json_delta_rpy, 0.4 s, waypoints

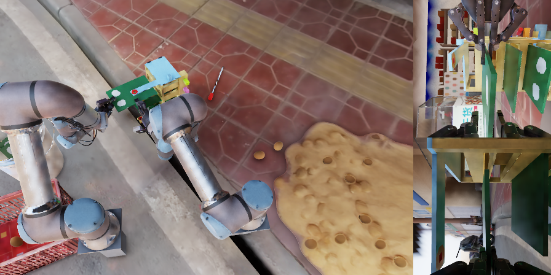R 624 143 360, 90 44 -1, -1 0 -100, 7. L 638 258 361, 72 -70 0, 0 0 -100, 26. Camera -335 -2 1546, 51 -13 -85, -14 -99 6

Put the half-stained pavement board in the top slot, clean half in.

{"right": {"position": {"x": 0.1, "y": 0.0, "z": 0.1}, "rotation": {"roll": 0.1, "pitch": 0.0, "yaw": 0.0}, "grip": 0.00}, "left": {"position": {"x": 2.7, "y": -3.4, "z": -1.9}, "rotation": {"roll": -0.4, "pitch": 0.6, "yaw": 0.0}, "grip": 0.00}}
